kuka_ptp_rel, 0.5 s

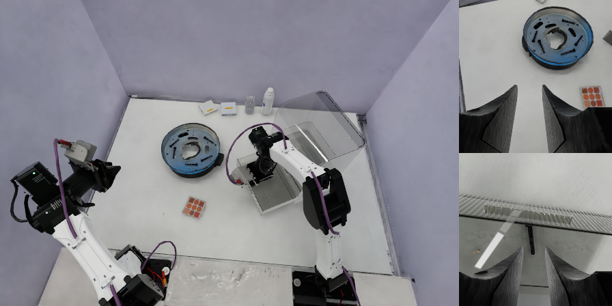R joints 31 122 98 -64 -20 -98, 349 -76 46, -15 29 -94, 80 60 5, 25. L joints 49 52 60 -48 62 34, 240 369 287, 91 -29 -30, -30 -95 2, 28. Camera -83 4 943, 52 4 -86, 8 -100 1

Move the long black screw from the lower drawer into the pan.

R: PTP_REL {A1 0.46, A2 3.15, A3 0.88, A4 -0.26, A5 0.05, A6 0.51}
R: GRIP(23.7)
L: GRIP(29.4)
